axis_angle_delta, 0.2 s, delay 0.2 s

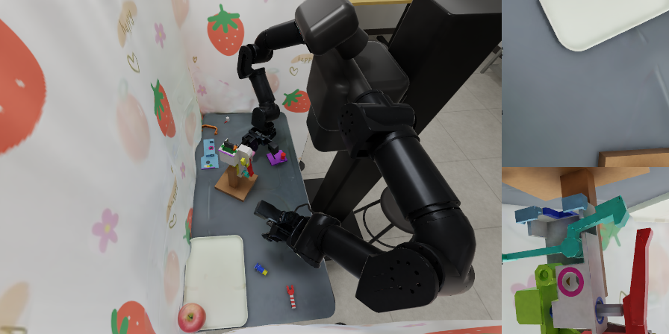R 332 -72 102, 78 63 -6, 12 -5 99, 14. L 229 287 105, 38 -27 -88, -49 -87 5, 39. Camera 323 575 956, -5 -56 -83, -100 10 0

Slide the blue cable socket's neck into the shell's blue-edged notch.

right position: 0.0 0.1 0.0; rotation: -0.21 -0.39 0.90 0.1; gripper: 1.4
left position: 2.0 5.0 -1.0; rotation: 0.62 0.71 -0.32 16.4; gripper: 3.9
